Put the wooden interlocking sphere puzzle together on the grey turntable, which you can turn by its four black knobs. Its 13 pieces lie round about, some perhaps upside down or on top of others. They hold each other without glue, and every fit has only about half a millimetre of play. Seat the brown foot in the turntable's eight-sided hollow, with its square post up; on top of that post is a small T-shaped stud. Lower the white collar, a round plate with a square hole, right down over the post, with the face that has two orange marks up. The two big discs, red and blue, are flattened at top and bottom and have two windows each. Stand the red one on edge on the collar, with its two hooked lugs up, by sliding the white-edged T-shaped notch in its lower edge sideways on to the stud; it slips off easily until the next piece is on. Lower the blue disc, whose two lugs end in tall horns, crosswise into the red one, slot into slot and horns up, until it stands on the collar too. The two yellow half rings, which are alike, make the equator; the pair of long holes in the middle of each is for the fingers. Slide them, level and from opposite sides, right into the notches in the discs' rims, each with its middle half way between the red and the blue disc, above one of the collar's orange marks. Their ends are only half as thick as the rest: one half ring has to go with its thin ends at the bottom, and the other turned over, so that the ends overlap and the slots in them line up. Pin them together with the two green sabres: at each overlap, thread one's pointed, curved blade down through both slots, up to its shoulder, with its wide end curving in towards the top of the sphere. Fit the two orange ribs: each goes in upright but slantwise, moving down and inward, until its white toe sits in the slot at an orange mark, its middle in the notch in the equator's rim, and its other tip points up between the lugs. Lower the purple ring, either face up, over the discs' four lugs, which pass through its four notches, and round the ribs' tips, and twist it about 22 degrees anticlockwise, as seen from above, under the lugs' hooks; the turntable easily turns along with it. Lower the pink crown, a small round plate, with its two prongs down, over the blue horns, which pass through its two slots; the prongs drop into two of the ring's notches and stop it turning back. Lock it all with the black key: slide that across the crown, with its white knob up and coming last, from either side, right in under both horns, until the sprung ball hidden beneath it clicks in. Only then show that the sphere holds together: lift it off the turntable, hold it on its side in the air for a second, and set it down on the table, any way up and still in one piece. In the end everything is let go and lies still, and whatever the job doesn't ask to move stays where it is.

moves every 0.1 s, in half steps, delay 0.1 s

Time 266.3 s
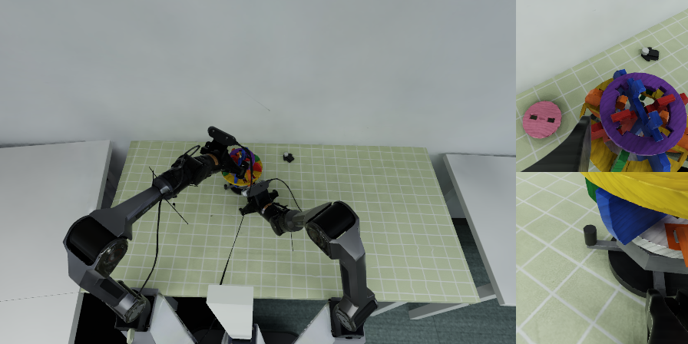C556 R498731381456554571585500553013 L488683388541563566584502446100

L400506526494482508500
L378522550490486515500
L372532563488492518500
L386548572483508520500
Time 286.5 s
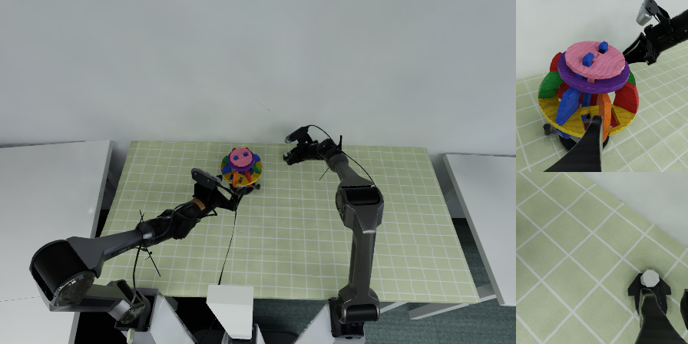C556 R538726424458575551576498565022 L488689365556532576582491443084

R498510506499494504500 L483502486529492509500
R495506503 L488506493518494507500
R495504503 L491510498509496505500
R496504502 L492512501
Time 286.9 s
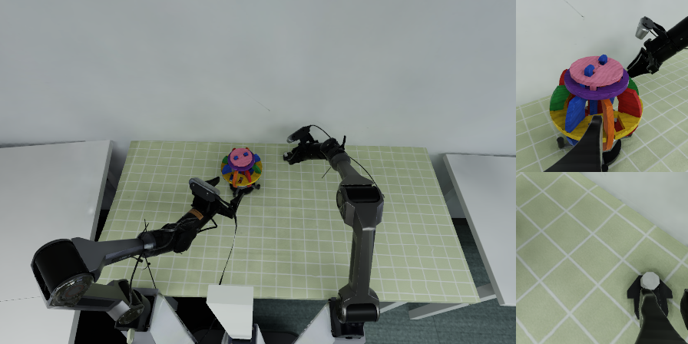C556 R539727424456574550575500566022 L486688363554523581583501445084

R496504502 L494512501
R497504500 L494514501
R497504500 L494514501
L497510500
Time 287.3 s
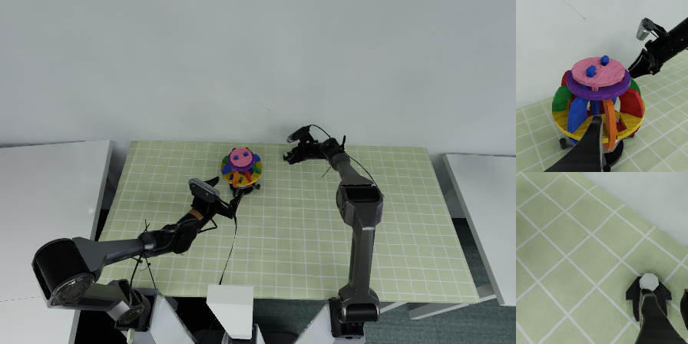C556 R539727425456574550575500566022 L486689363553523582584502445084

L497506500
hold
hold
hold
